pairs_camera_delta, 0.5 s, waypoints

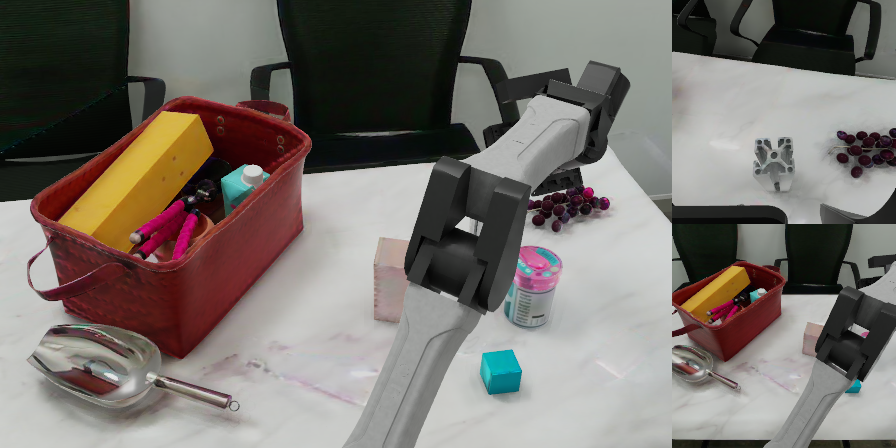R 250 -39 1186, -26 8 96, 94 -21 28, 66. Camera 821, 0 -80 -60

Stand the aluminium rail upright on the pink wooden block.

position x=-27 y=+7 z=+58 rotation rx=-0.4 ry=-0.6 rz=+0.1 grip=-1
